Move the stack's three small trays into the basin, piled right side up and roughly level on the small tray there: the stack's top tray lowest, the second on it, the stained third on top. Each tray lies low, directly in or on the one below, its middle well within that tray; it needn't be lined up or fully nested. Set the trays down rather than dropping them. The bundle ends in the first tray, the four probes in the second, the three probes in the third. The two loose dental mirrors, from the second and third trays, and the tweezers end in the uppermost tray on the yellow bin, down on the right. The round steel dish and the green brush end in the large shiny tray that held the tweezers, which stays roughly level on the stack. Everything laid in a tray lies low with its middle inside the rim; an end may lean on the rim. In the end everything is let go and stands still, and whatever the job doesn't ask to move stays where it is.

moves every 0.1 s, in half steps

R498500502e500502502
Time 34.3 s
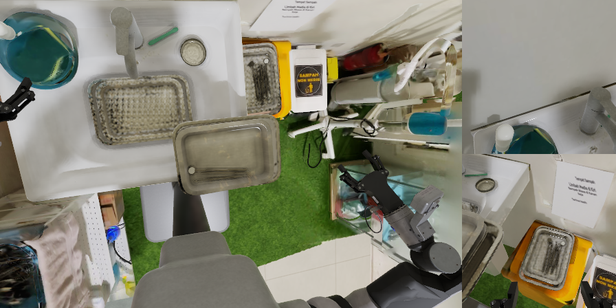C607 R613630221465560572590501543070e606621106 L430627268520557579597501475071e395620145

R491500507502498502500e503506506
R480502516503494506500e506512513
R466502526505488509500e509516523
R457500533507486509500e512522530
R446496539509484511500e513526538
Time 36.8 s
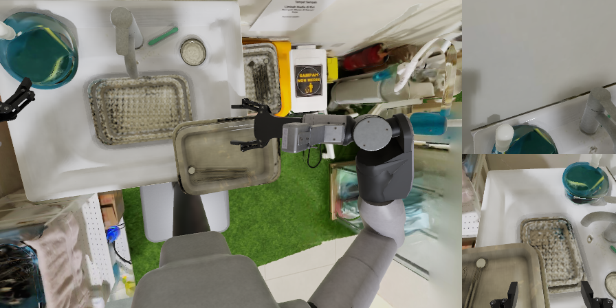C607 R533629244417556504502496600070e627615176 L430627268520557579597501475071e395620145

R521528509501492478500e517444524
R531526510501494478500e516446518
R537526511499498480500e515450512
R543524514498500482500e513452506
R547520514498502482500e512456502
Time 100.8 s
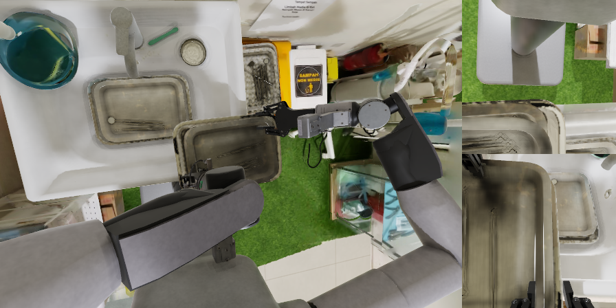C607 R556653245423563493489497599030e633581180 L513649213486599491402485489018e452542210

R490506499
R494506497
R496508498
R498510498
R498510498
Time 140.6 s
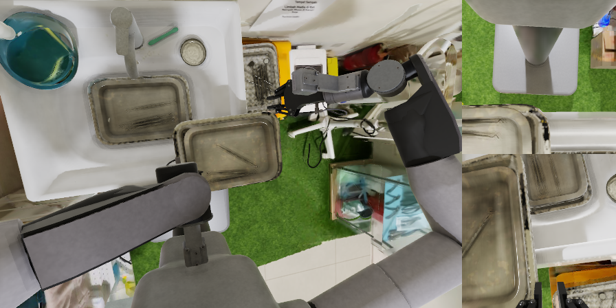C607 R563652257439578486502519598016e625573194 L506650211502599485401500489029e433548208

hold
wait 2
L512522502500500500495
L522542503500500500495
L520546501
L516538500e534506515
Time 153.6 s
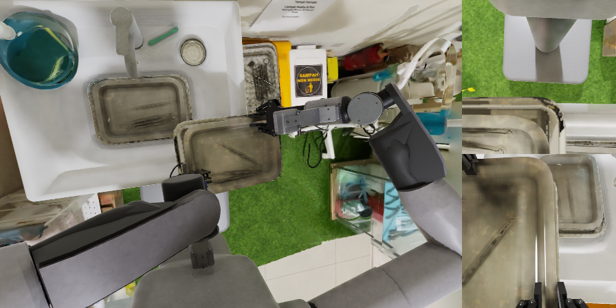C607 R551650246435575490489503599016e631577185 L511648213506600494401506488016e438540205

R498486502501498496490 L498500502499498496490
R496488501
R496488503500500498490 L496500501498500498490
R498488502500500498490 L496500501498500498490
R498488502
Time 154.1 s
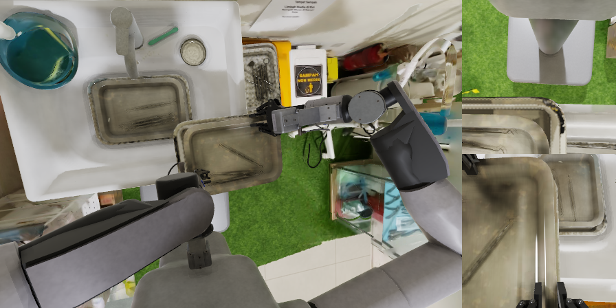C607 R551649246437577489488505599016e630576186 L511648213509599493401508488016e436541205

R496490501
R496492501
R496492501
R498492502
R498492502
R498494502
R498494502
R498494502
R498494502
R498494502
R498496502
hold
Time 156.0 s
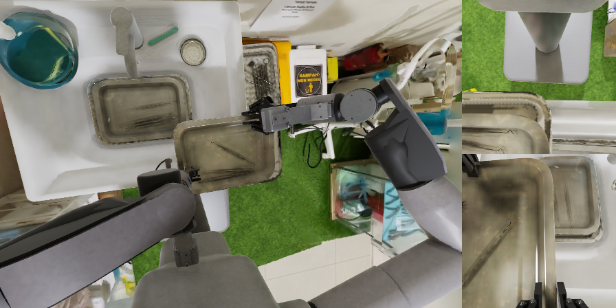C607 R545648247437577490489504599016e628575189 L504648215510599493401509489016e430542203

R473504505498500500490 L473500507498502500490
R475504505 L473500507
R477504505498502500490 L477498509
R477504505 L475498509
R475506505 L475498509500502498490e467516492
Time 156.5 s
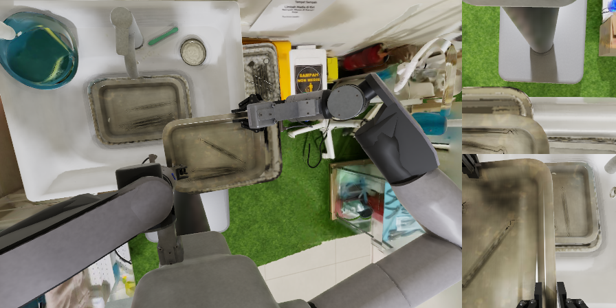C607 R539648249437577490490504599016e626575193 L498649216509599491401508490016e425542201

R475506505498502498490 L472498511e465520491
R477506505 L477498509
R477506505 L475498509
R475506505498502500490 L475498509500502500490
R475506505 L474498511
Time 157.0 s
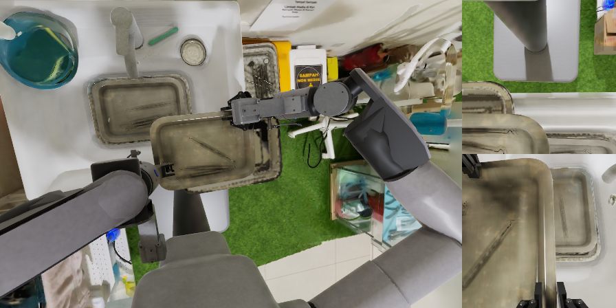C607 R531648250437577490491505599015e622574198 L490649219509599491401508491016e417546198

R479506505 L476498511e473518490
R477504505500502500490 L476498511e469520488
R477506505 L477498509500502498490
R475506505 L474498511
R475506507498502498490 L474498513
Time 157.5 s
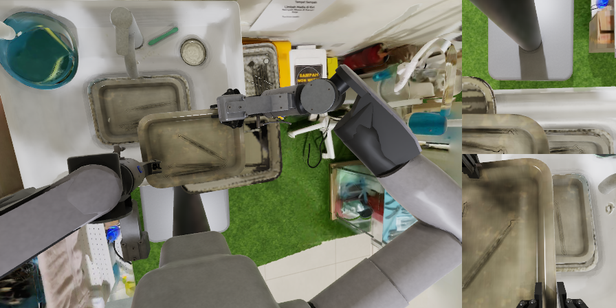C607 R525648252437577491492505600015e619574201 L483649220509599490401508493016e411549195

R475504507 L474496513
R475504507 L472496513500500498490
R475504507500502500490 L472496513
R479506505 L476498513
R479506505498504500490 L476498513500502498490
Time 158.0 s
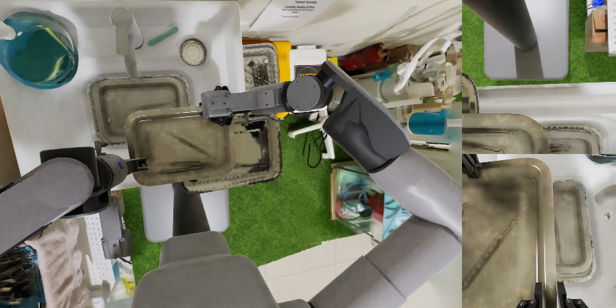C607 R519648253437577492493505600015e616574205 L477649222510599490401509493016e407551192

R477506505 L474496513e477518487
R475504507 L474496513e478520485
R477506507 L476498513
R477506507 L474498513502502500490
R475506507500502498490 L474498513
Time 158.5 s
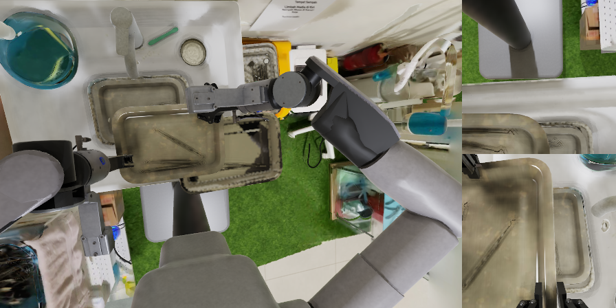C607 R511648255437577492495506600015e611574209 L469649224509599490401509495016e402554188

R475506507 L472498513
R477504505498502500490 L476496513
R477504505 L476496513500500498490
R477506507500502498490 L474496515
R475506507 L472496514
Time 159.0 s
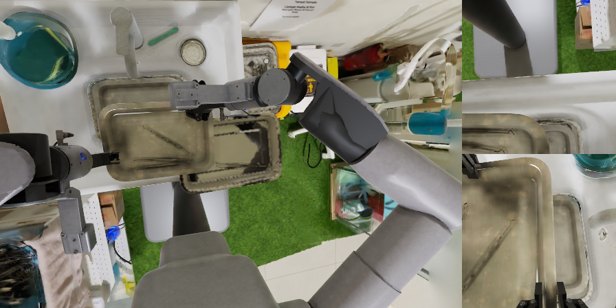C607 R505648256437578493496506600015e606574212 L462649226510599489401509496016e399556185

R475506505498502500490 L472496513502502498490
R475506505 L472496514
R477506507500504500490 L474498515
R475506507 L474496515
R477506505 L476496511500500500490
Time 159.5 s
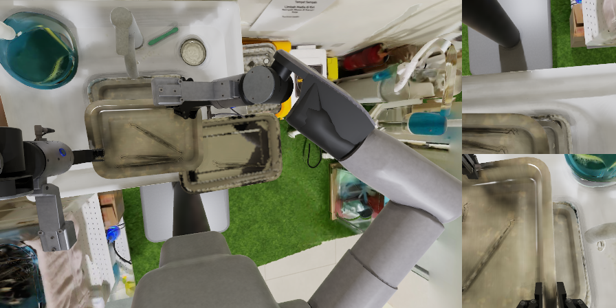C607 R498649258437577494498506600015e602575215 L455649228510599489400509497016e397558182

R477506507 L476496513
R477506507498502498490 L474496515e489516491
R475506505 L472496514502502498490e487518488
R475506505 L474498515
R475506507 L474498513
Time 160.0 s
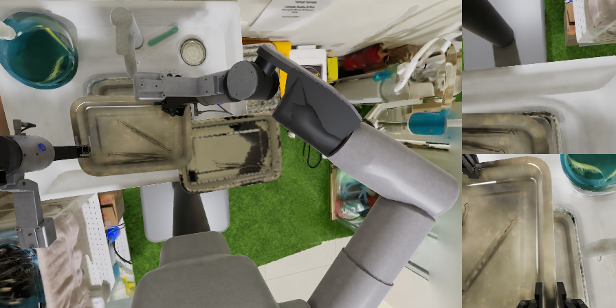C607 R492649259437578494498506600015e596576218 L448649231509599489400509499016e395561180

R475506507498502500490 L474496513
R475506505 L472496513500502498490
R479506505 L476496513
R479510505500502498490 L476502513
R477516505 L476506513
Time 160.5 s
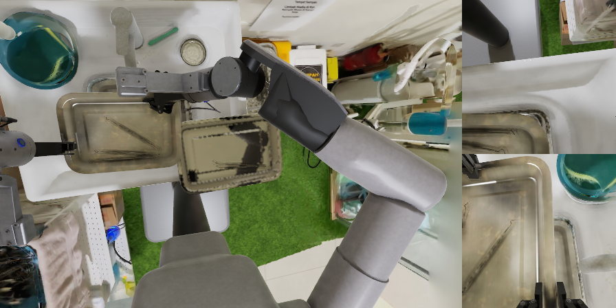C607 R485649261437578495500506600015e591577221 L442650232510599488400510500016e393563178

R477518505498502498490 L474508513
R477516505 L474508513
R477516505 L474506515500500498490
R477516505498504500490 L474506515
R477516505 L474508515502502500490
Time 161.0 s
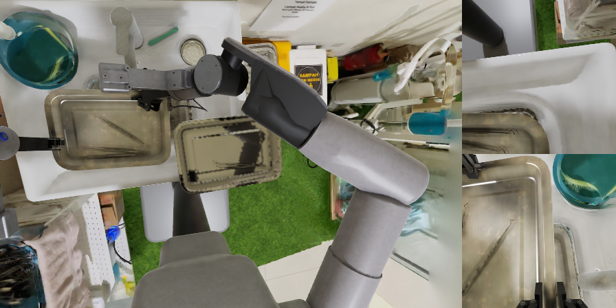C607 R479652262438578495501507600015e585579223 L435653235510599487401510501016e392565178

R485514504 L483504510
R494520501 L493510507
R500530502 L499520506
R502536500 L501526504
R502536500 L501528504
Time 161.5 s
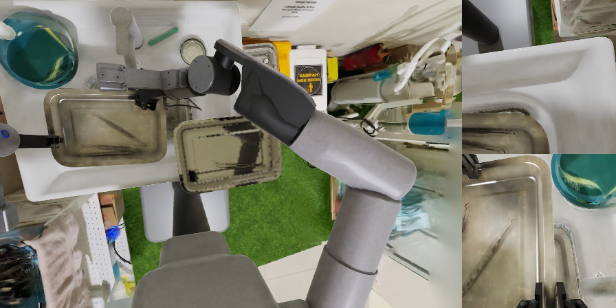C607 R477657263437578495502508600015e583582223 L433658235509599488400509502016e392568178

R502536500 L501528504
R502536500 L501526504
R502536500 L501526504498498498490
R502532500 L501522504
R502532500 L501522504
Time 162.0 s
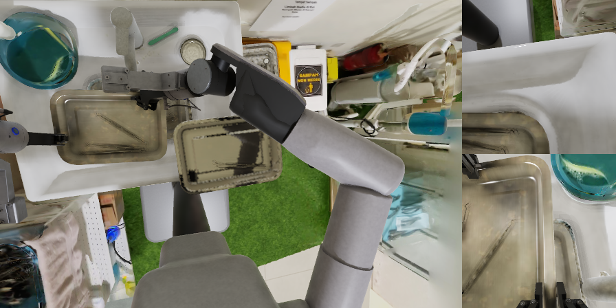C607 R477664263437578495502508600015e581585224 L433665235510599487401510501016e392571180

R504534501 L503524506
R504536501 L503528504
R504538501 L503528504
R504538499 L503526504
R504536499 L503526504
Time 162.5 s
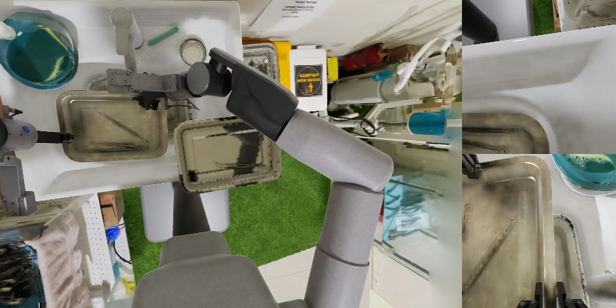C607 R477671263437578495502508600015e580589224 L433672236510599487401510501016e393574182

R504536501 L503528504
R504532501 L503522504
R510530503498500498490 L509520507
R515530510 L515520512500498498490
R517530512498498498490 L519520512
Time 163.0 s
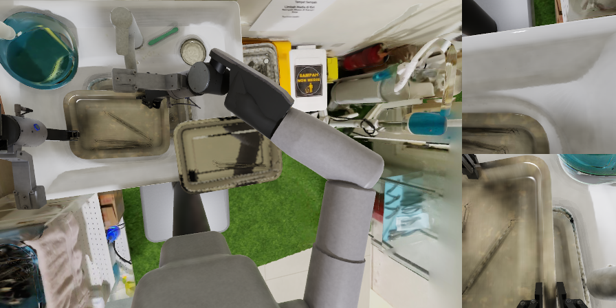C607 R478677264438578495501508600015e579592224 L435678236510599487401510501016e394577184

R517530512 L519520512500496498490
R517530512498498498490 L519520512
R517532512 L519522512
R517532512500498500490 L518520514500498500490
R513524508 L513514510e512498520
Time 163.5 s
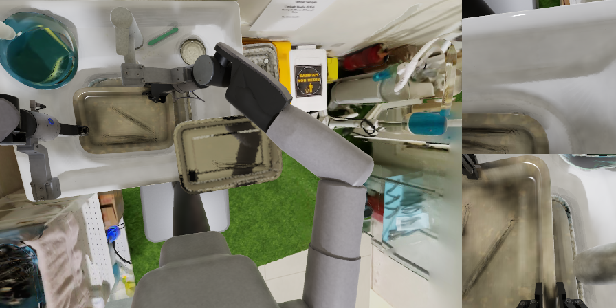C607 R482683268438578492499509600015e576595224 L439684239511598486401510498016e397579190

R515522510498498498490 L517510510500496498490
R517522512498496498490 L518512514
R520524517 L522512517500496498490
R522526515500496498490 L524514515
R522524517 L524514517500496500490
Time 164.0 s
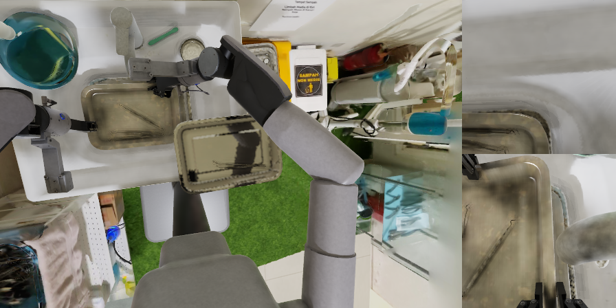C607 R485686271438578490496509599015e573598224 L443687241512598486401511496016e400579194

R522524517498496498490 L524514517500496500490
R522526515 L524514517502496498490
R517522510 L518510514
R511526506 L511514509
R509532505 L507520509
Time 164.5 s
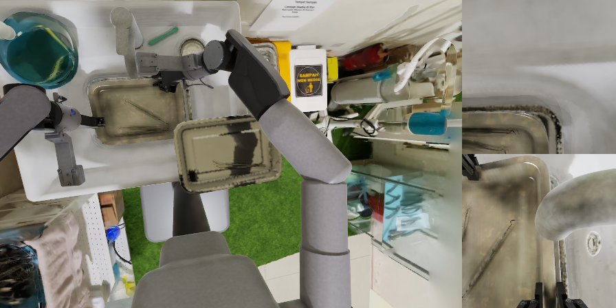C607 R488691274439578488494510599014e569602223 L447692243512598487401511493016e403582198

R508534501 L505522507
R506524499500500498515 L505512507500498500515
R506516497500498498515 L503504504500498500515
R504510497500498498512 L503500504500500498512
R504510497 L503498504
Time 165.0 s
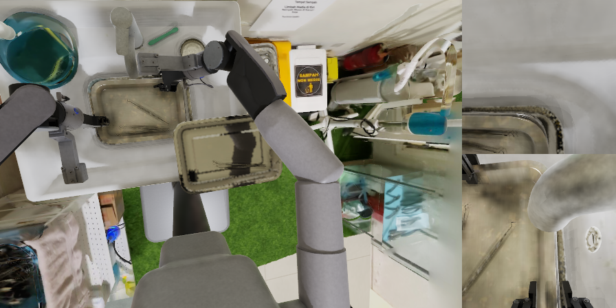C607 R489693275439578489494509599028e567604223 L447695243512598486401511492029e404583199

R504510497 L503496504
R505510495 L505496505
R505510495 L505496505
R509498493 L505484505
R513486494 L506472503
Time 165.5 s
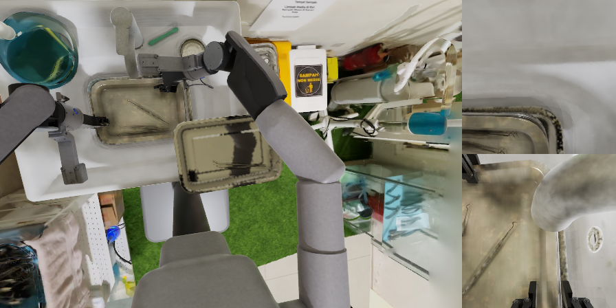C607 R489693275439578488493509599028e568603223 L447694243512598486401511492029e404583199

R515478496 L505466505
R514476498 L506466503
R513476496 L504466502
R512474498 L504466502
R512474498 L506466503
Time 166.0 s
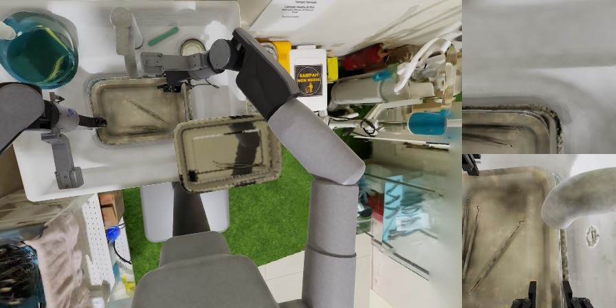C607 R492686274439579488493509599028e574598224 L448686243512598486401511492029e402579197

R512474498 L506466503
R510486497 L503476504
R506498499 L503488506
R502504498 L503496504
R502504498 L504496502
R502504496 L504496502
R502504496 L503496504
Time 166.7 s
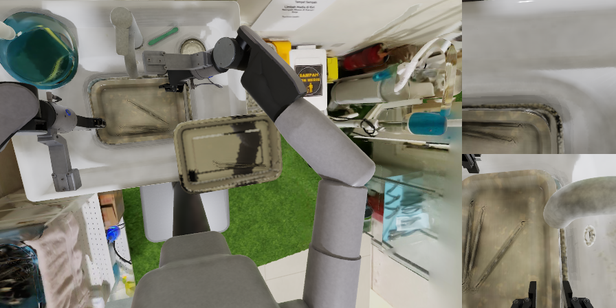C607 R493683274439579489493509599028e577595224 L448683242512598486401511493029e401577196

R502504498 L503496504
R502506498 L503496504
R502506498 L503496504
R502504498 L503496504
R502504498 L503496504
R502506498 L503496504
R502506498 L504496502
R502506498 L502498502
R502504498
R502504498
R506502497e504498501
R519496494499500496500e514490500
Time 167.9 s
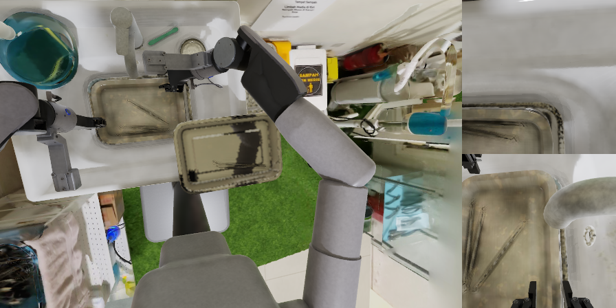C607 R494682274439579488493510599028e578594223 L448682243513598487401512493029e401577196

R539488491499498490500e529478498
R558478489500498488500e543466496
R573466485500498486500e556456491
R585458479500498484500e567446484
R591450469500498482500e574442477
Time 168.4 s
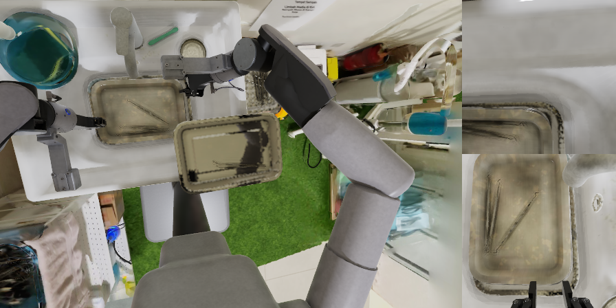C607 R510675269449585487493511599028e590585221 L448682243513598487401512493029e401577196

R598446460502498482500e579438468
R597440450502498482500e582438456
R596438442502498482500e583442448
R587434435504498484500e583448438
R580438428504498486500e580454430
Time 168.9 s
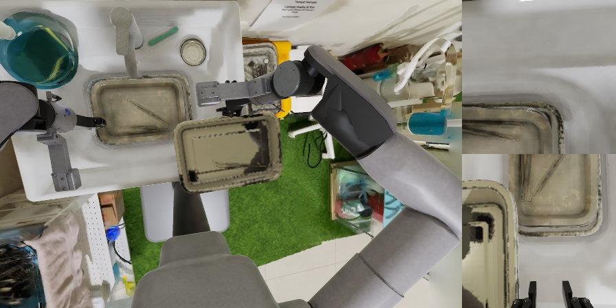C607 R533660255464592488493510599028e610571209 L448682243513598487401512493029e401577196

R569442422506498489500e574464425
R561448419507500491500e569474422
R549452420507500493500e563482421
R538460424507498493500e552492428
R527466431509498495500e543500435
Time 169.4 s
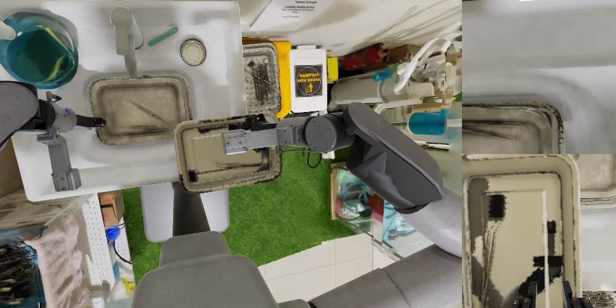C607 R546648236471596494493505600028e625566192 L448682243513598487401512493029e401577196

R518474438508498497500e536504440
R513480449506498499500e526506453
R509486463e519506464
R505494478502500498500e511506479
R503500490e505504491
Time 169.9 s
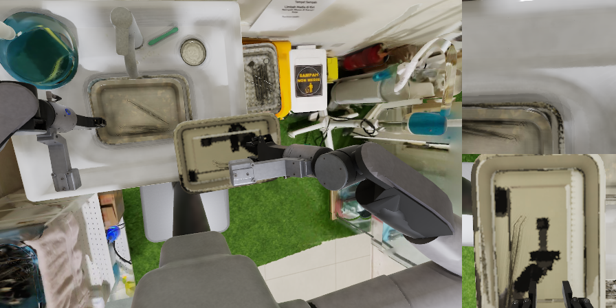C607 R548644227473596497492501600028e630567182 L448682243513598487401512493029e401577196

R501502496
hold
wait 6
R496502498e500500500
R489512493498502500500e495494507
R478522485496506499500e488486519
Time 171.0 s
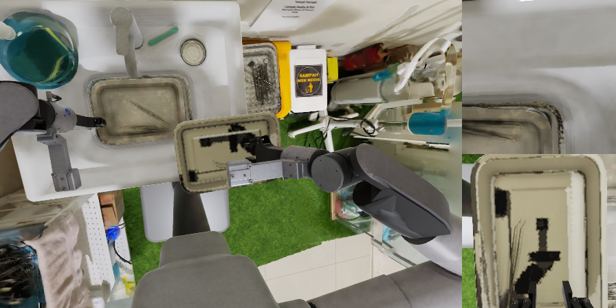C607 R547644226472596498493500600028e630567183 L448682243513598487401512493029e401577196

R475536477495508495500e480480530
R478544471495508489500e473476537
R489552464494510485500e469474540
R501556458494510481500e465472540
R518554456495508475500e463474540
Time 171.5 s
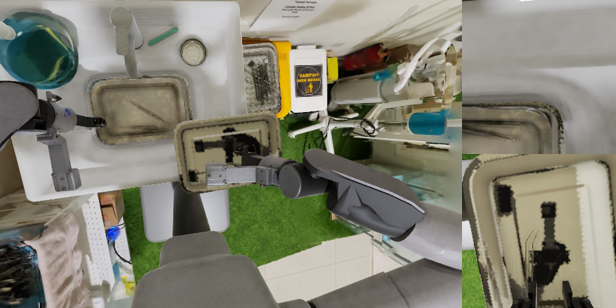C607 R543657218483599496505504600028e623561192 L448682243513598487401512493029e401577196

R528548457495506473500e463476536
R531540462497504477500e468480530
R530530470496502481500e475484521
R523516481498500486500e484490514
R511506493501500494500e491496507
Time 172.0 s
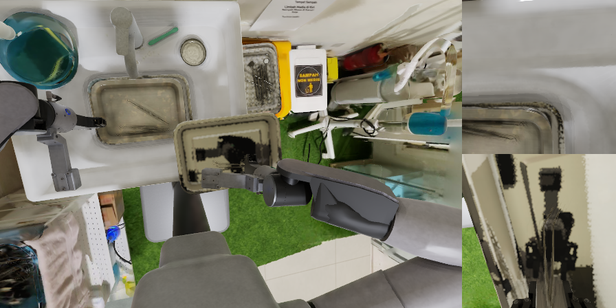C607 R550665212499600495509505599028e616557198 L448682243513598487401512493029e401577196

R502502496
hold
hold
hold
R500504502498498500488
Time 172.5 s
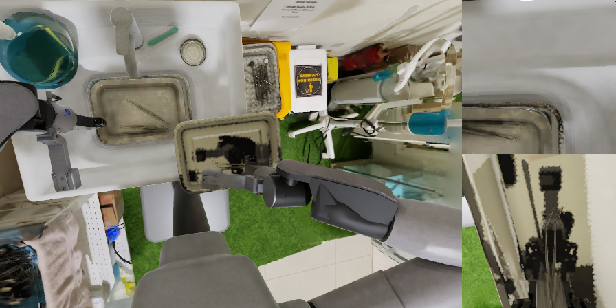C607 R550665211499600495509505599028e616557198 L448682243513598487401512493029e401577196

R499510504498496500488
R501510504500498500492
R500506500
R500508500
R500514500
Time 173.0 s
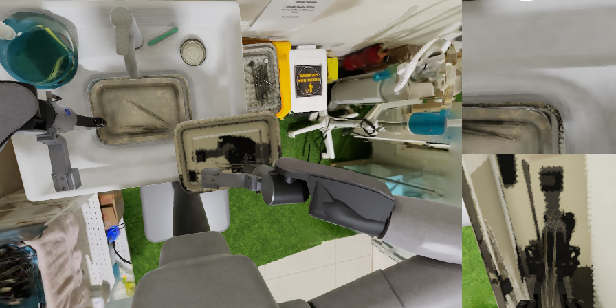C607 R550667212499600495507505600017e615557199 L448682243513598487401512493029e401577196

R500512500
R502510500e503516504
R502508502500500500483e506516503
R500508500500500500483
R500504500500500500493
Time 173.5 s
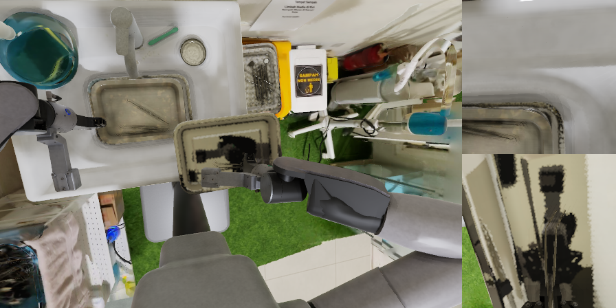C607 R550669212499600495507505600005e616559200 L448682243513598487401512493029e401577196

hold
R499490504
R499480508
R500472514504500499496
R500470516
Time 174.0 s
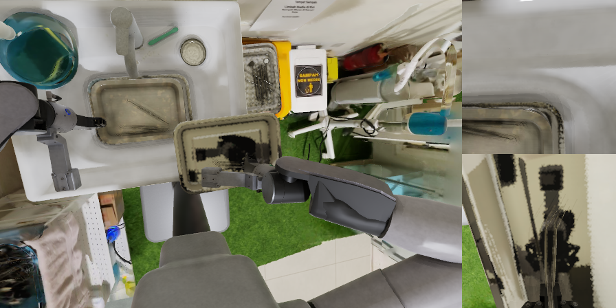C607 R550665213500600495507505600005e616557199 L448682243513598487401512493029e401577196

R498468512
R498468514
R498470516506500501496
R500470516
R499478510
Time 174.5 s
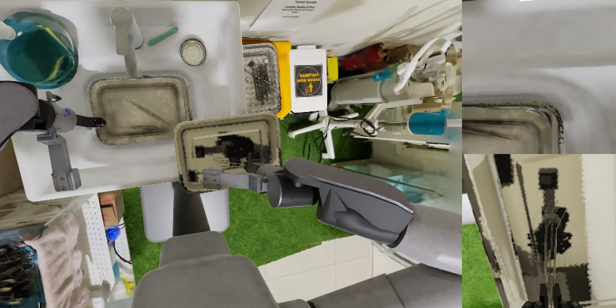C607 R550659214500600496507504600005e617554196 L448682243513598487401512493029e401577196

R499490508
R499496504
R499498504
R499498504
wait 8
R499498506e502502498
R495494526503502506496e509508495
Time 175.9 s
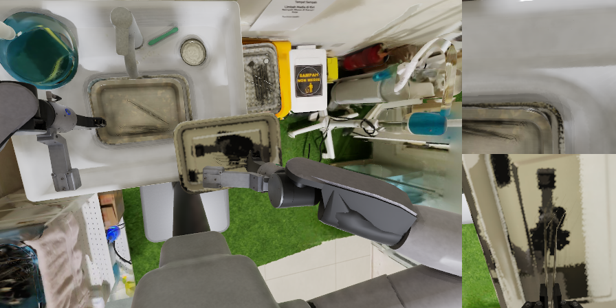C607 R550657216500600497507503600005e617553195 L448682243513598487401512493029e401577196

R491490551508504513496e518514488
R494484576510504517496e525522481
R504478593512504520496e531528478
R523474604514506518496e534534472
R545474603514506514496e537536466
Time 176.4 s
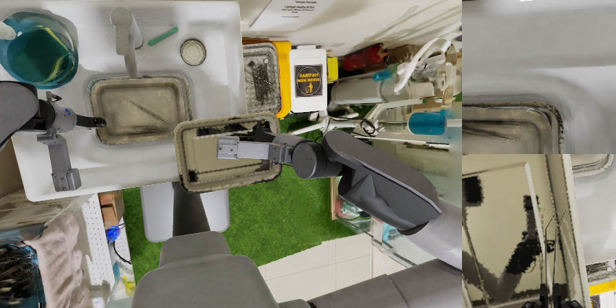C607 R552651239485598509509492599005e624560190 L448682243513598487401512493029e401577196

R570476598515504510496e535538462
R593480589511504506496e535538460
R613484573508506499496e531538460
R624492554505508495496e527534461
R622498536503508492496e523530465
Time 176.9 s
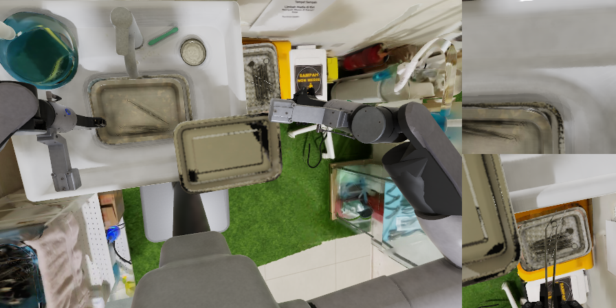C607 R575647257486597518510483598005e631568181 L448682243513598487401512493029e401577196

R612502521501508492496e518526468
R588504507499508494496e513520476
R552506503499506496496e508512487
R520504501e502506496
R502504498
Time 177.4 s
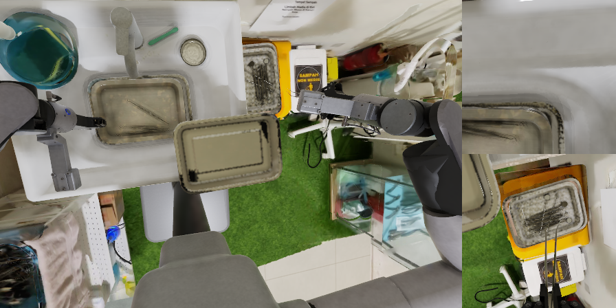C607 R594647260492598519514482597005e634572176 L448682243513598487401512493029e401577196

R500502498
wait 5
R500504502e499500504
R503510510e497500510
R507520525502500498496e494502517
R509532538504502497496e491506525
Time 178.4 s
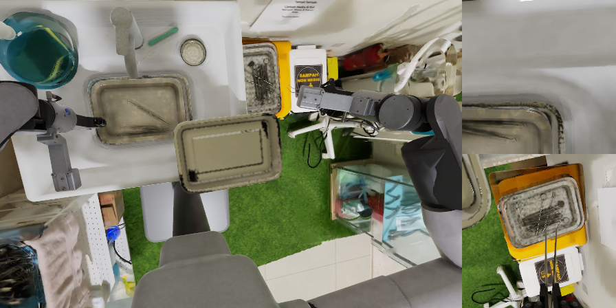C607 R595649264493598521515480597005e633572179 L448682243513598487401512493029e401577196

R508544547507502495496e488510533
R507556553507502495496e485516540
R507568557508502497496e482524544
R502580559508502497496e480532548
R497594556506502499496e475542549
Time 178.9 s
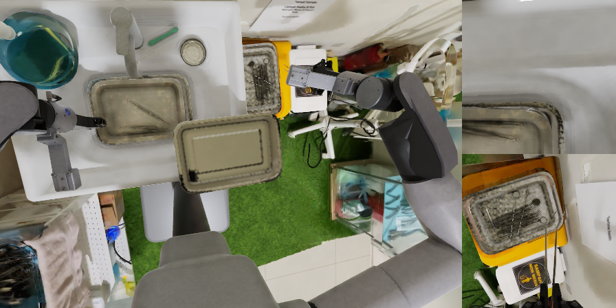C607 R597664280497595530516470594005e629578189 L448682243513598487401512493029e401577196

R491608551508500499496e473554549
R488622543508502501496e470566545
R484634530506504503496e469574538
R481642520505506505496e466582532
R481650504503508504496e465588522
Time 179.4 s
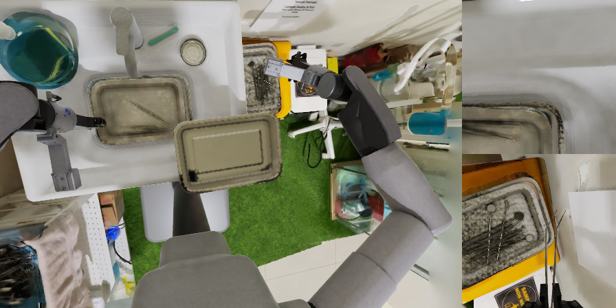C607 R594693292496592540520462590005e621595198 L448682243513598487401512493029e401577196

R484654486503510504496e466592510
R486654470503512504496e466592498
R490652452499512504496e467590488
R494644441499514504496e468586480
R499632433499514504496e471578474
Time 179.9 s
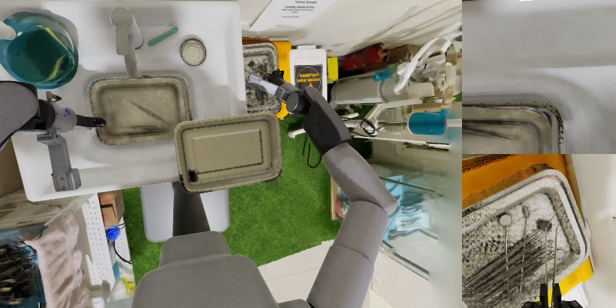C607 R592725287498590545529458586005e614615198 L448682243513598487401512493029e401577196

R502620426498514504496e474568470
R505602430498512502496e478558471
R504582436498510500496e481546473
R504560450498508500496e486534480
R502536468e492520487
